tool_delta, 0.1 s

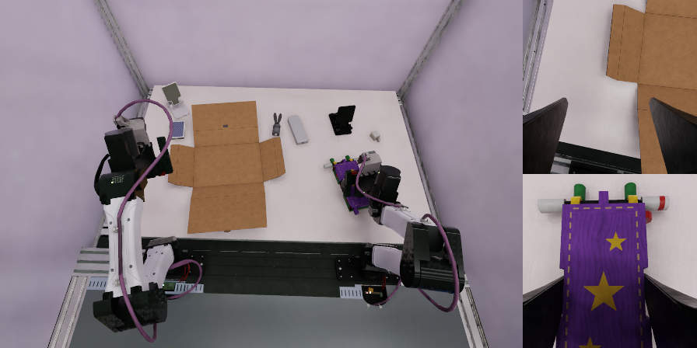R 335 892 480, -20 51 84, 97 1 23, 75. L -317 700 431, -15 63 76, 98 -1 19, 86. Camera 930, 0 87 49, 100 0 0

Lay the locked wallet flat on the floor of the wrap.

R532501483499501500459 L500500500500500500501
